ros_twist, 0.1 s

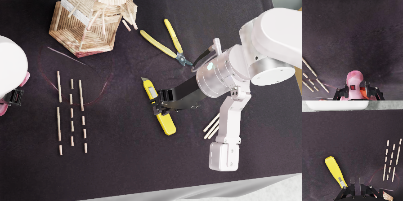R 377 -82 96, 0 25 -97, 0 97 25, 11. L 419 214 57, 24 -5 -97, 25 97 1, 33. Camera 159 184 709, 34 -35 -87, -13 -94 32

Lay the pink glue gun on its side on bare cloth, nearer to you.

right_twist: {linear: {x: 0.000, y: 0.000, z: 0.000}, angular: {x: 0.00, y: 0.00, z: 0.00}}
right_gripper: {position: 0.011}
left_twist: {linear: {x: -0.172, y: 0.020, z: -0.017}, angular: {x: 0.00, y: 0.00, z: 0.00}}
left_gripper: {position: 0.000}
